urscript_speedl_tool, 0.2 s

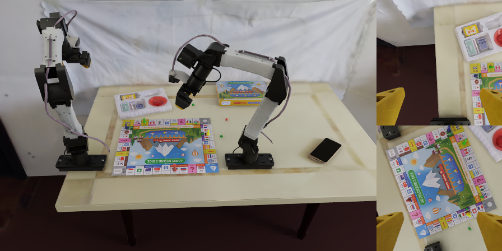R -16 662 1020, -44 89 15, 33 0 95, 93. L -485 594 1180, 1 87 48, 100 0 -1, 94. Camera 923, 0 61 79, 100 0 0

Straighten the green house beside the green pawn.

speedl(in_tool([0.000, 0.003, 0.001, 0.00, 0.00, 0.00]), a=5) # right
rq_move(1) # right
speedl(in_tool([0.000, 0.000, 0.000, 0.00, 0.00, 0.00]), a=5) # left
rq_move(0) # left
